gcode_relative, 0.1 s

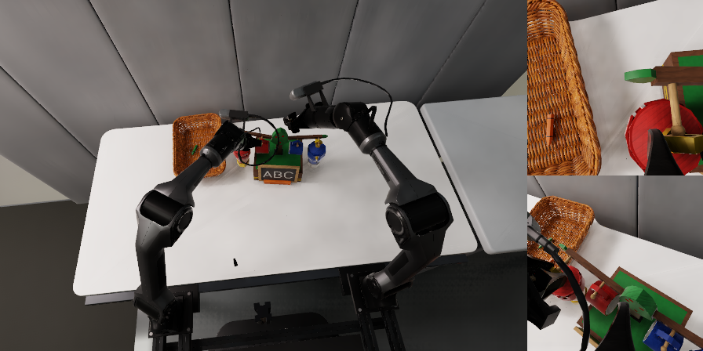R 459 -113 308, 60 41 -68, 45 -88 -13, 66. L 468 59 187, 51 -7 -86, -19 -98 -3, 26. Camera -80 21 982, 47 -3 -88, -9 -100 -1

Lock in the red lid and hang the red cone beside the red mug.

T1 G91 G1 X0.0 Y0.0 Z0.0 A0.0 B0.0 C0.0 S66.4
T2 G91 G1 X2.7 Y-0.4 Z-0.2 A0.0 B0.0 C0.0 S13.6
